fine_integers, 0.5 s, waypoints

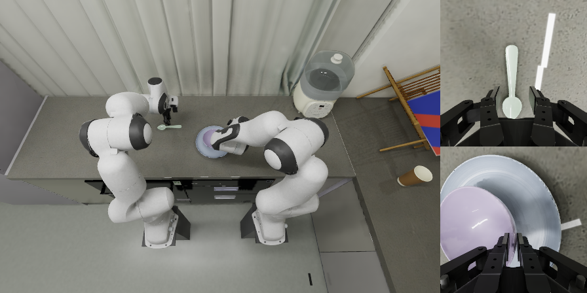R 417 -52 55, 19 28 -94, -39 -86 -34, 11. L 568 284 89, 0 0 -100, -100 -7 0, 40. Camera -186 1 1137, 47 -3 -88, -3 -100 2
41669,-5210,5511,-27449,6102,-1829,1056,56757,28444,8904,22947,-21393,-27,3990

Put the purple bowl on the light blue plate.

41467,-5303,5512,-27534,6111,-1857,3964,56763,28430,8923,22958,-21391,-22,3984
